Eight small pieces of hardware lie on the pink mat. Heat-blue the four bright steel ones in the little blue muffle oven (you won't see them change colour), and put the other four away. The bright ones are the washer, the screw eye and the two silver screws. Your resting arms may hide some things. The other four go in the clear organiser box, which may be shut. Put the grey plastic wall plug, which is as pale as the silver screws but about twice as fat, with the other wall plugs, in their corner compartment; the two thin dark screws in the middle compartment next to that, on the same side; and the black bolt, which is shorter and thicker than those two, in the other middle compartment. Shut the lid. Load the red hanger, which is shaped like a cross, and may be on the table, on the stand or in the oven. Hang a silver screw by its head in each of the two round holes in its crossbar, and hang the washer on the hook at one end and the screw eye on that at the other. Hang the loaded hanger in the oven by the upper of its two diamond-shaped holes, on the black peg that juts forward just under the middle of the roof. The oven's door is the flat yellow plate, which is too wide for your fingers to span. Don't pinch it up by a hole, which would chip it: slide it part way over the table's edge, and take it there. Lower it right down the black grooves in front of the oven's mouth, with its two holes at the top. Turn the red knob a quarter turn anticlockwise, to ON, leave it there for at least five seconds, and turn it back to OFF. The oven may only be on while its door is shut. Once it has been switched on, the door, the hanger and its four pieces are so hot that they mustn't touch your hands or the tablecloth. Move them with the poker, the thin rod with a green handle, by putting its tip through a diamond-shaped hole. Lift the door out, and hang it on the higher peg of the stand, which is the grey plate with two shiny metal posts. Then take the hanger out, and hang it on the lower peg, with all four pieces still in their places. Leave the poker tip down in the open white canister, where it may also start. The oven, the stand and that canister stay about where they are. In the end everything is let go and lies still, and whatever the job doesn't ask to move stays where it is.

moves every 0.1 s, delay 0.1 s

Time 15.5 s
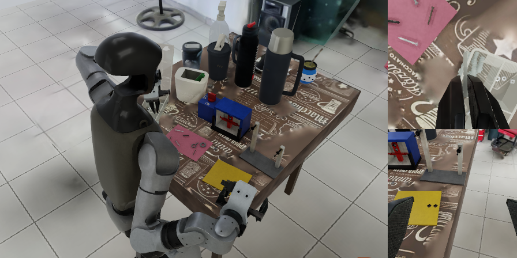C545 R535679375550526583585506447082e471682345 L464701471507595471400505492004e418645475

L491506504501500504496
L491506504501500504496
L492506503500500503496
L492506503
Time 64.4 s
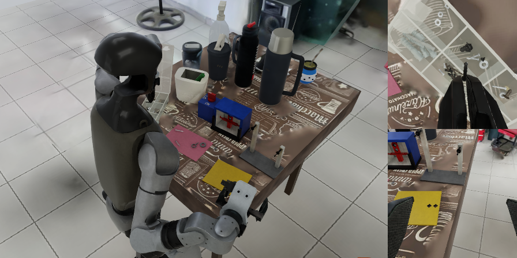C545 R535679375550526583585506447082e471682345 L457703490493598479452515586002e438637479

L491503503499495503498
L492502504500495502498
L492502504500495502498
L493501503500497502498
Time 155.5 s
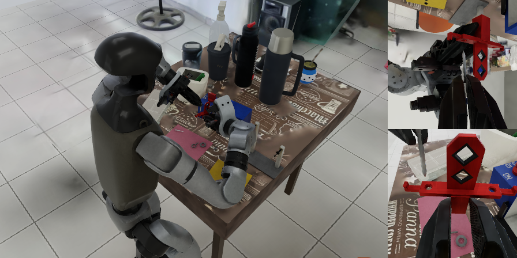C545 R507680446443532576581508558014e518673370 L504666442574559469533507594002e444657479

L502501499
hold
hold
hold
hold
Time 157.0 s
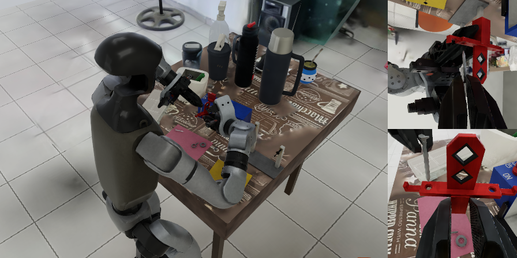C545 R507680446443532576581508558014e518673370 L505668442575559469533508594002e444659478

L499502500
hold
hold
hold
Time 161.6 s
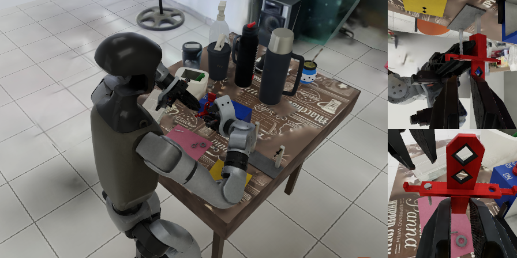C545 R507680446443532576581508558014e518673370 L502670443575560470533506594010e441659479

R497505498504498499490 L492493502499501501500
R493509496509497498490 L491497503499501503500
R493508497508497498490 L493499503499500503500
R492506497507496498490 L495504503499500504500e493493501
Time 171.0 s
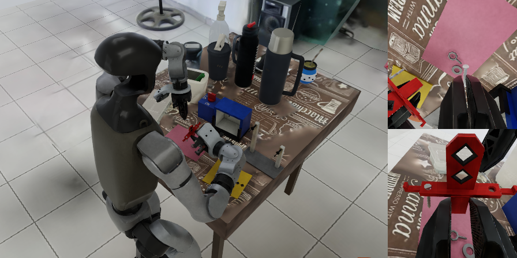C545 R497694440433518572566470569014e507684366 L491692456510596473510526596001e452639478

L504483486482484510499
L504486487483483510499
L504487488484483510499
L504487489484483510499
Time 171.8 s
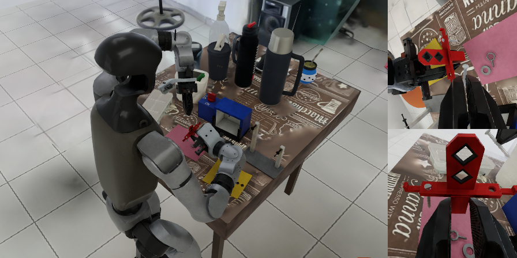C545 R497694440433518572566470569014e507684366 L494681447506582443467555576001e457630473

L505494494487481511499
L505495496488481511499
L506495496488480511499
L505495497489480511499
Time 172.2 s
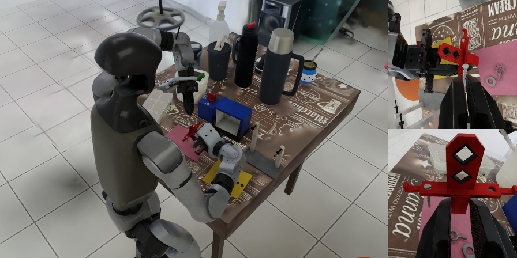C545 R497694440433518572566470569014e507684366 L495679445509574433445560559001e459628472

L505497497489480512499e495500503
L505498498489481512499e491503505
L506497497488480511499
L505497496489482511499
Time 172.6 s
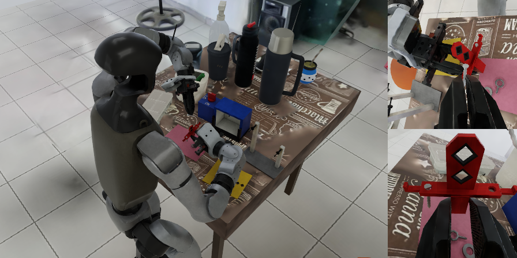C545 R497694440433518572566470569014e507684366 L496677443515566427426557536001e457627472

L504499498489481512499
L504499499489481512499
L504500499489481512499
L503501499489482513499
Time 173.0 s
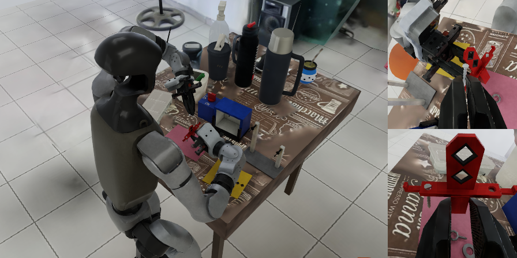C545 R497694440433518572566470569014e507684366 L497676442523559422414550512002e454627474

L503502499489483513499
L503502499488483513499e484507507
L502503499488483512499e483509507
L503502499488484511499
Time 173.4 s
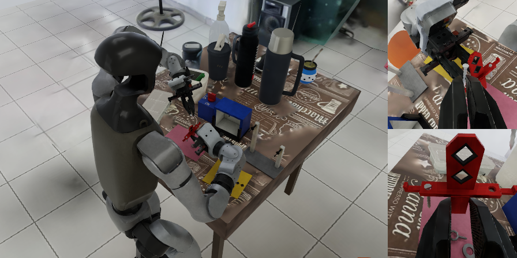C545 R497694440433518572566470569014e507684366 L497677442532552420408536487002e450628475

L503502497490487510499
L502503499491488509499
L501505499493491507499e490509504
L502506499495493505499e490512505
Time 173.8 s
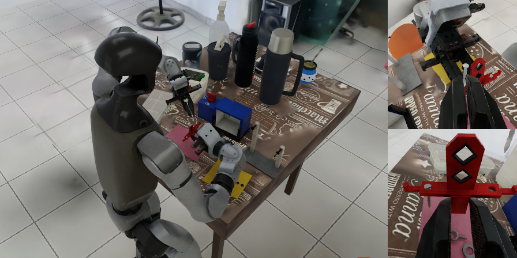C545 R497694440433518572566470569014e507684366 L498677441539546420408523469002e446630477

L503505498497496503499
L503504496
L503505497
L502506497
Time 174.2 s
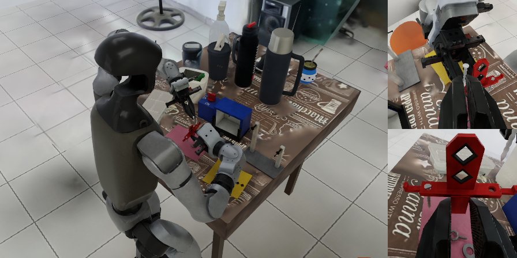C545 R497694440433518572566470569014e507684366 L499678440541544420409519463002e444633478

L501507498e498509503
L502507498e497510503
L503506498
L503503497
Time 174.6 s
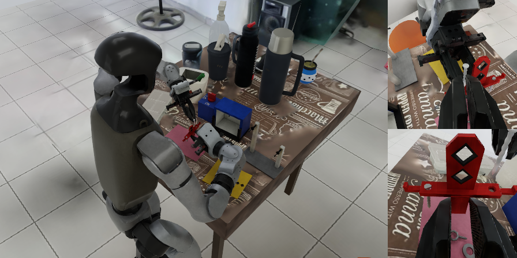C545 R497694440433518572566470569014e507684366 L499680439541544420409518463002e444635478

L501503499
L500502500
L500502500
L500502500
L500502500
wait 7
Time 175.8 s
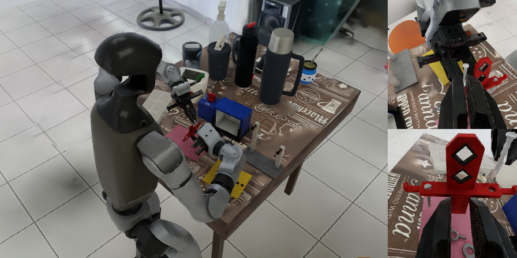C545 R497694440433518572566470569014e507684366 L500681439541544420409519464002e444636478

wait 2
L502502500
L503503500
L503503500
L502501501
hold
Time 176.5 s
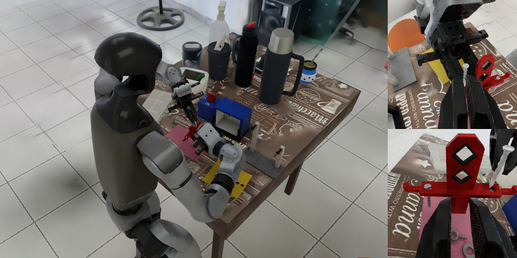C545 R497694440433518572566470569014e507684366 L500682439541545420409518463002e445636478

hold
hold
hold
hold
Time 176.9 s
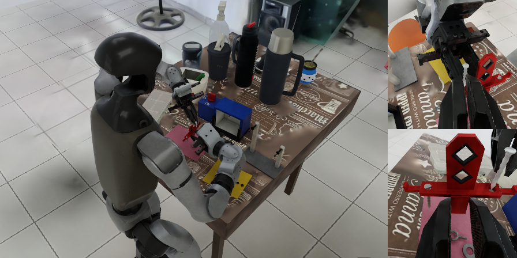C545 R497694440433518572566470569014e507684366 L501682439541545421409519463002e445637479

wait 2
L500501500
L500503501
L500503501
L500502502
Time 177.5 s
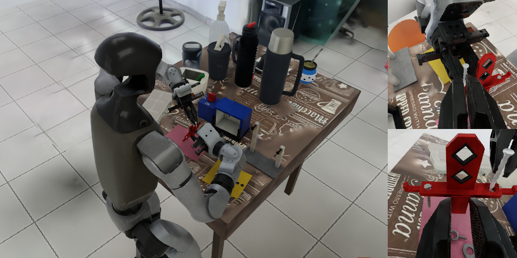C545 R497694440433518572566470569014e507684366 L501683439541544420409518463002e445637479

L500501501
L499502501
L500502500
L500502499
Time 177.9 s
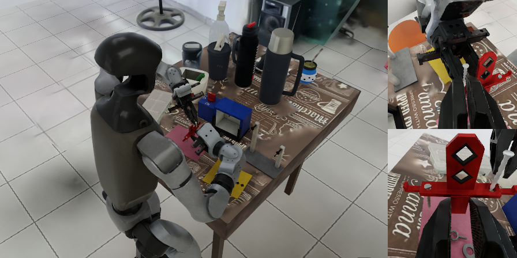C545 R497694440433518572566470569014e507684366 L501683439541544420409519464002e446637479

L501502500
L501502501
L501501501
L501501502
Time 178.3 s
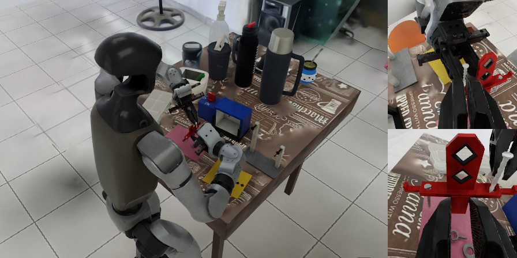C545 R497694440433518572566470569014e507684366 L501683439541544420409519464002e446637479

L500501502
L499502502
L500502502
L500502502
L500502502
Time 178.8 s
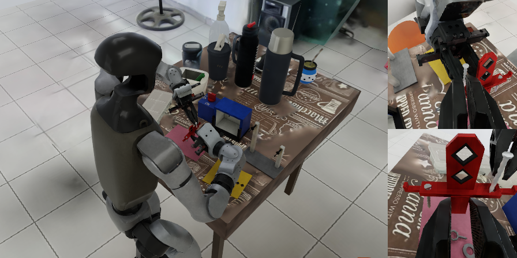C545 R497694440433518572566470569014e507684366 L501683439541544420409519464002e446637479

L500502502
L500502502
L500501501
L500501501
L500501501
hold
L500501501
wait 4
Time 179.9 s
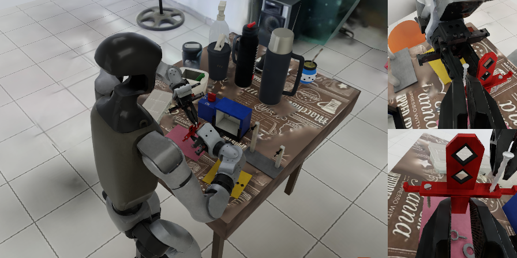C545 R497694440433518572566470569014e507684366 L501683439541544420409519464002e446637479

hold
L499501501
L499501502
hold
L500501500
L500501501
L501500502
L500500502
L499500502
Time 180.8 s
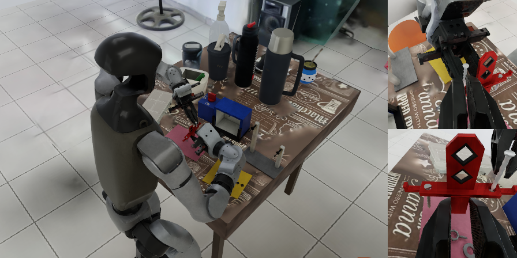C545 R497694440433518572566470569014e507684366 L501683439541544420409519464002e446637479

L499501501
L498501500
L499499497
L500498497
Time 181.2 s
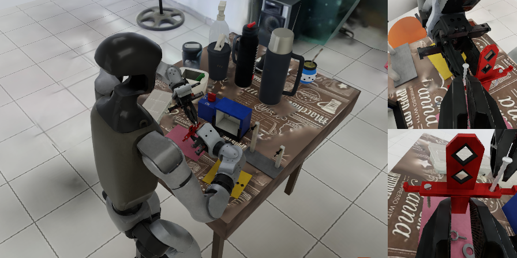C545 R497694440433518572566470569014e507684366 L501684440541545421409518463002e445637479

L500498497
L500498497
L500498497
L500498497
L500498497
L500498497
L500497497
L500497498
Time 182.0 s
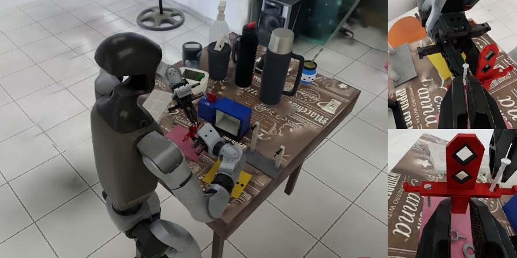C545 R497694440433518572566470569014e507684366 L500684440541545421409518463002e446637479

L500497498
L500497498
L500497498
L500497498
L500497498
L500497498
L500497498
L500498498
L500499499
L500499499
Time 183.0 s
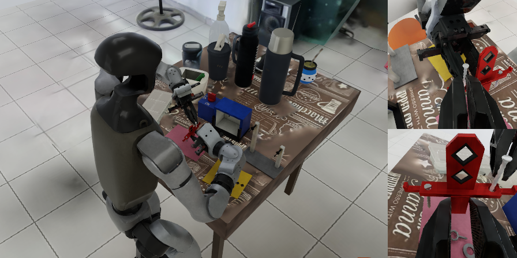C545 R497694440433518572566470569014e507684366 L500684440541545421409518463002e446638479

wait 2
L501501500
L501503501
L501505501
L500506502
L500504501500500500514
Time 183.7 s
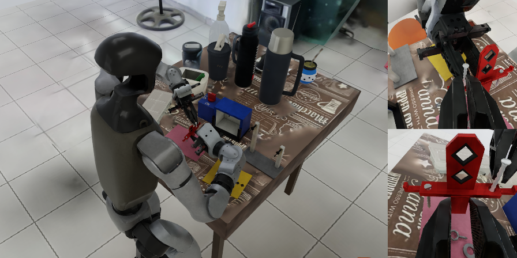C545 R497694440433518572566470569014e507684366 L501685440541544420409519463002e446638479

L500502501500500500509
hold
hold
hold
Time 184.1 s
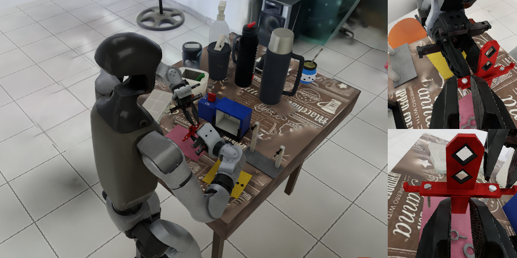C545 R497694440433518572566470569014e507684366 L501685441541544420409519463010e446639479

hold
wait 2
L498496503
L495492506
L494488509
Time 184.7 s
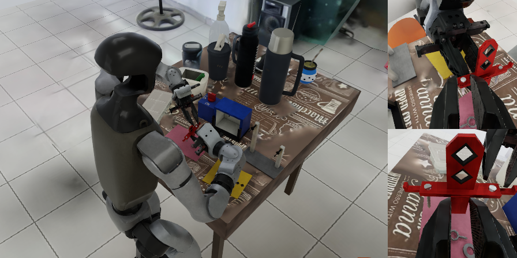C545 R497694440433518572566470569014e507684366 L500685441541545420409519464010e446638479

L496489507
R501500496502501495490 L496495506501499502500
R502500492503502490490 L497499507502497503500
R502501490504502488490 L499507506503495505504
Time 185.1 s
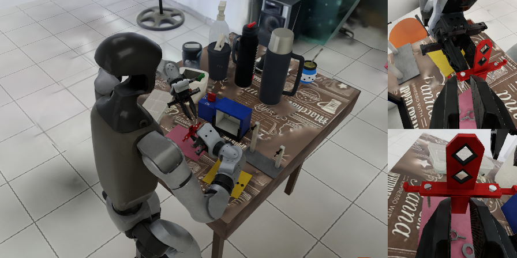C545 R497693439434519573565467568014e507684365 L499682444541546421409519463010e443637479

R502501490503501488490 L501513504504494507500
R503500491503501489490 L502517502505494507500
R503501490503502488490 L502518501505494507500
R502501493502501492490 L501513501504496505500
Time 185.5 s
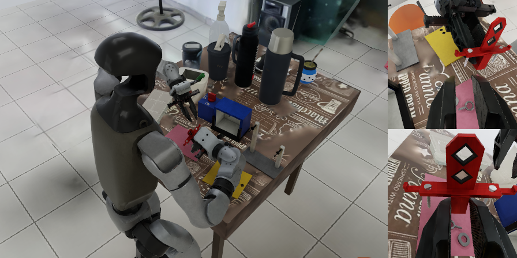C545 R498693436438524575562456565014e506683361 L499686445543552426410515458014e443636479

R502501493502501492490 L502513501504495506505
R503501493503501491490 L502515502505494506505e500503501
R503501490503502489490 L502518502506493508500e501503501
R503501490503502489490 L503517502506493507500
